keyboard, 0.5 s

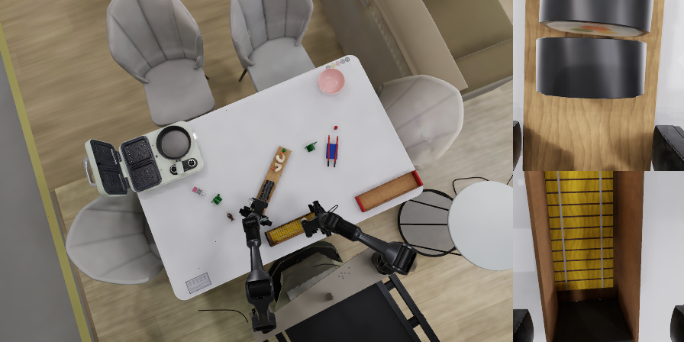R 256 1386 -7, -9 99 6, -39 -9 91, 72. L -9 1477 15, 11 97 20, 91 -2 -41, 64. Camera 1497, -1 99 15, 100 1 0

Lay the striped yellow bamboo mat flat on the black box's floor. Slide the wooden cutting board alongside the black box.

L> d10 s2 e10 x41
